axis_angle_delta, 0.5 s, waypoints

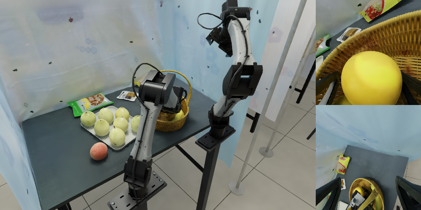R 154 -373 369, 49 -46 -74, -87 -23 -43, 91. L 345 -153 48, 88 -12 -46, -33 -85 -41, 97. Camera -384 459 719, 62 -53 -58, -65 -76 -1

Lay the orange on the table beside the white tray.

right position: 0.0 0.0 0.0; gripper: 9.2
left position: 0.0 -0.6 -0.2; rotation: -0.43 0.37 -0.83 1.5; gripper: 9.7
